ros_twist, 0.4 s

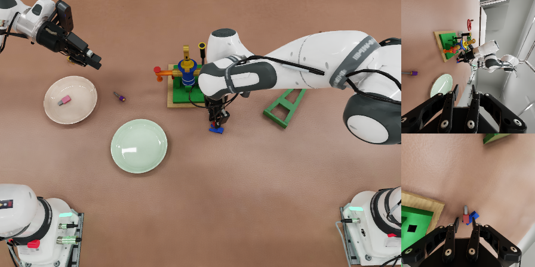R 329 -28 21, -41 5 -91, -82 -45 34, 40. L 445 334 249, -43 -85 -31, -7 -32 95, 39. Camera -66 13 1039, 33 1 -94, -2 -100 -2

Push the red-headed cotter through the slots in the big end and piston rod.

right_twist: {linear: {x: -0.001, y: 0.000, z: 0.002}, angular: {x: 0.00, y: 0.00, z: 0.00}}
right_gripper: {position: 0.040}
left_twist: {linear: {x: 0.000, y: 0.000, z: 0.000}, angular: {x: 0.00, y: 0.00, z: 0.00}}
left_gripper: {position: 0.039}
